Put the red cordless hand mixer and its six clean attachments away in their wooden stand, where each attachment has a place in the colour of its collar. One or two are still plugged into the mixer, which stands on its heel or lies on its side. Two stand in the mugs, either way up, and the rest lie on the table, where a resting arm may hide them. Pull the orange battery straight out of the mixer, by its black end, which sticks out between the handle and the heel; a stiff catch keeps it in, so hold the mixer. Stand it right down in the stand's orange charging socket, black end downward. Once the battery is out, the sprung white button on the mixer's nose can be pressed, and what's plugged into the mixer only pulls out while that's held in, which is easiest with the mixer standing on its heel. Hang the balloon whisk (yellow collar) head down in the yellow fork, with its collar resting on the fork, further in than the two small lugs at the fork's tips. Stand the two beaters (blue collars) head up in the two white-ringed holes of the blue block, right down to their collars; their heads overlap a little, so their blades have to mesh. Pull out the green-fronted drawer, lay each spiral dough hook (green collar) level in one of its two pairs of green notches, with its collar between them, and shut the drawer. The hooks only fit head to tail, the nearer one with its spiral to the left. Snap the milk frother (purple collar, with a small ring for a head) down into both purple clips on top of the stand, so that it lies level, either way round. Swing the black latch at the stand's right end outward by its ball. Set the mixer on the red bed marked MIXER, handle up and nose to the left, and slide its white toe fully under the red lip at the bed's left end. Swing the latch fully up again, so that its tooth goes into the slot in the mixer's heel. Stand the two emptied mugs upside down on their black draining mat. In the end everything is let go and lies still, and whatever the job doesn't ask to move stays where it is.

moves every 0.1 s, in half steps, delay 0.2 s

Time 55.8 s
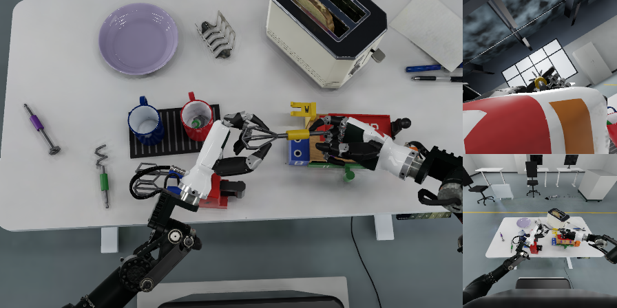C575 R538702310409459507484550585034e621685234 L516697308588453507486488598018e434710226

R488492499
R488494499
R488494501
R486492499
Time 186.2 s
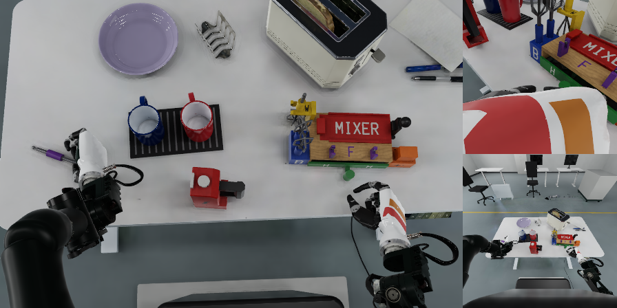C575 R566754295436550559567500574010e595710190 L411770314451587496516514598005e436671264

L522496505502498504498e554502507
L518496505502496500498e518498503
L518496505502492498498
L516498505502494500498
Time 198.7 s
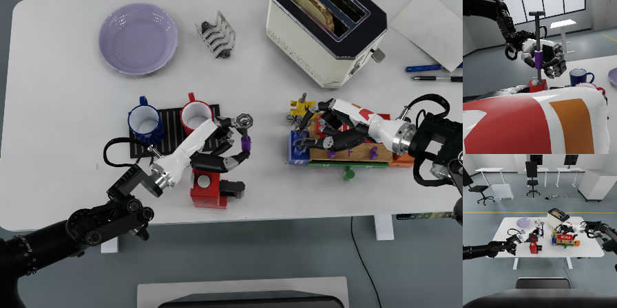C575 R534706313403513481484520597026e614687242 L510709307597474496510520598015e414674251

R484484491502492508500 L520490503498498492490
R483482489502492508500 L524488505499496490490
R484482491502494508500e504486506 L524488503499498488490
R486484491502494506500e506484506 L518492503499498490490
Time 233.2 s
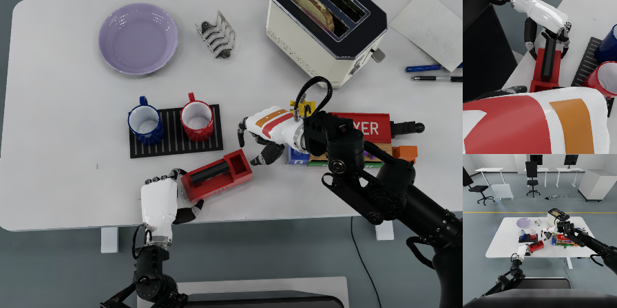C575 R509732311445576465447500585033e592687260 L478765299571549550452482586063e433713204

Re502490504 L500510494498502502495
R504500504 L498508496
L498508496
L498506496
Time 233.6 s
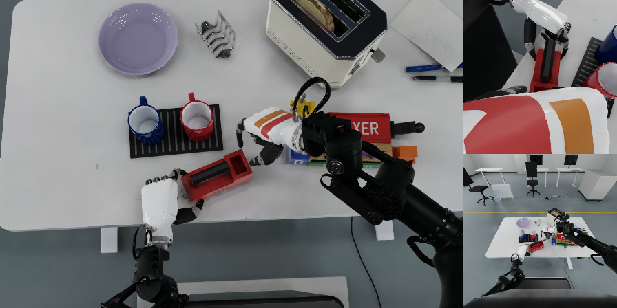C575 R508732311446576465447500585033e592686260 L479765299572549550453482586061e433713203

L498506496
L498506496
L498506496
L498506496
L498506496
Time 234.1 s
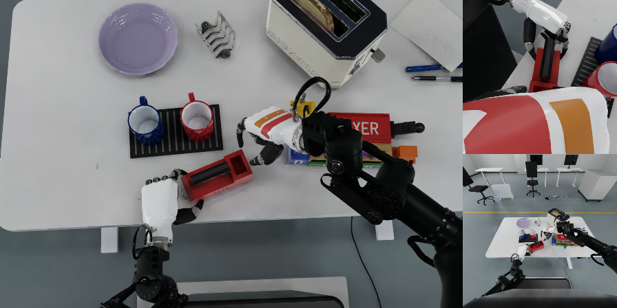C575 R508732311445576465447500585033e592686260 L479765299572549550453482586061e433713203

L498506496
L498506496
L498506496498500500521
L498506496498500500521
L500502500498500500510
L502496504500500500505
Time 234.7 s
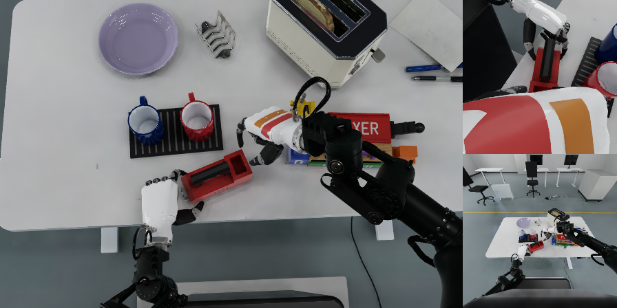C575 R508732311445576465447500585033e592686260 L478767298572550549453483587070e433713203

L502492504
L502494504
R490508495498502502500 L492494500
R480514493498506506500 L484494495
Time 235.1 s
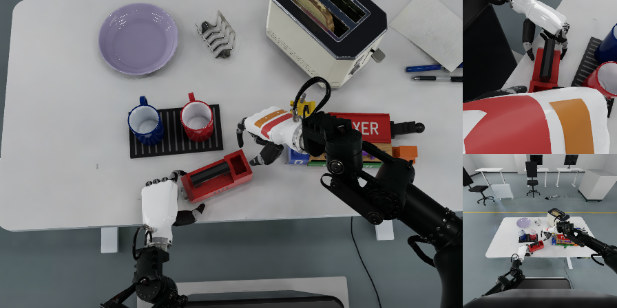C575 R508732311445576465447500585033e592686260 L478766298572550548453483587072e433713203

R475520489496508508500 L475494489502500498500
R475522487494508508500 L469492484
R477518489494508508500 L452480490
R478516491496508508500 L442470497
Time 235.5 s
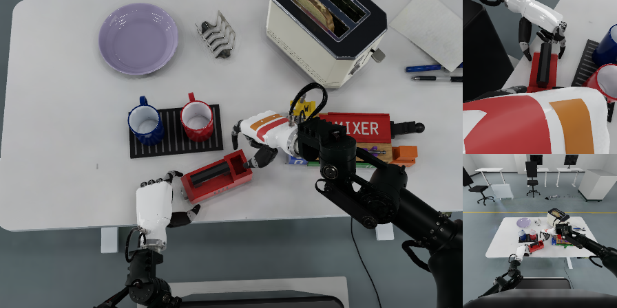C575 R504735310440573467451500587033e590689259 L474764296572549549453483587072e429712201

R484512493498504506500 L452474500
R484516491496504506500 L456484504501496484508e485490479
R478518491496508508500 L448488507502492470508e491492478
R475520489496508508500 L441494521504488470505
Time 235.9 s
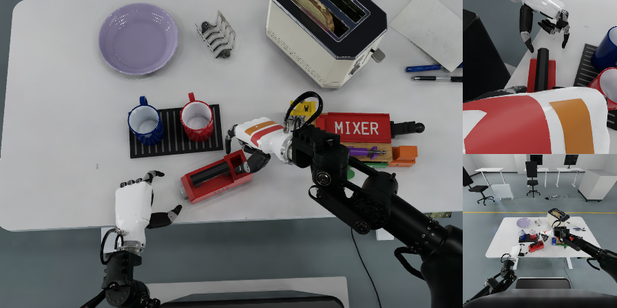C575 R501738309435569468455500589033e588692257 L465759297575544549452485586075e423709198

R475520489496508508500e490510495 L452492534506488470500
R484514493496506504500e498500502 L459492552510488470500
R496506496 L463492562514488471500e538522534
L478496541507492482500e533518520
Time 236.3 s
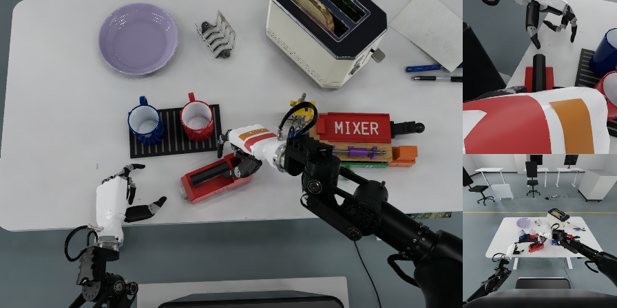C575 R497741307430565470460500592033e586695256 L455758302578526556443493582077e423709198

L480498539507490484500
L477496549509490482500
L477498549509490482500
Re506488508 L488498529505494490500
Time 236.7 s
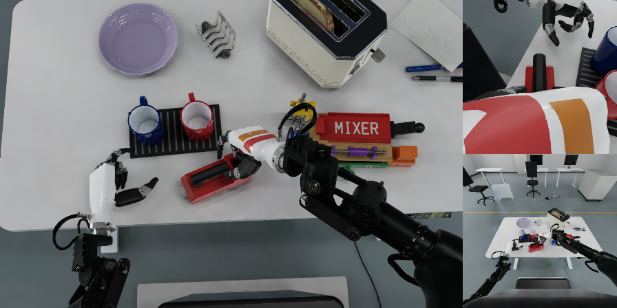C575 R497742307430565470461501592033e586694257 L449757313577508564436497577077e429712205

Re506486508 L493500524504494492500
R504498504 L491498526507494490500
L491500526504494492500
L491500522502496494500
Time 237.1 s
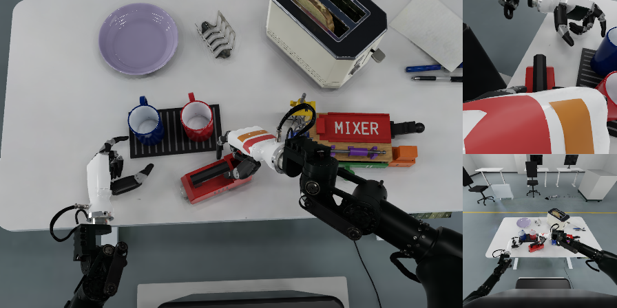C575 R496742307430565470461501592033e587693257 L447756318574501567433498574077e433713211

L493498516502498494500
L493498514502498494500
L495500514502496494500
Re506486508 L495500516504496494500
